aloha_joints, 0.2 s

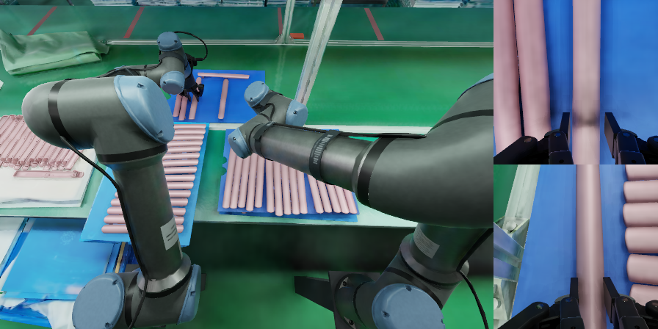R joints -48 -118 -99 -72 66 128, 555 -151 42, 6 -50 -86, -99 -12 0, 25. L joints -83 -135 -75 -50 89 6, 795 292 28, 18 -1 -98, 0 -100 1, 34. Camera 77 9 733, 46 2 -89, 3 -100 -1
[-1.448, -2.348, -1.303, -0.881, 1.548, 0.112, 0.39, -0.834, -2.056, -1.727, -1.253, 1.148, 2.240, 0.28]

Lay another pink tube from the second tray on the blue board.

[-1.443, -2.287, -1.277, -0.961, 1.547, 0.116, 0.38, -0.833, -2.041, -1.722, -1.274, 1.149, 2.241, 0.00]
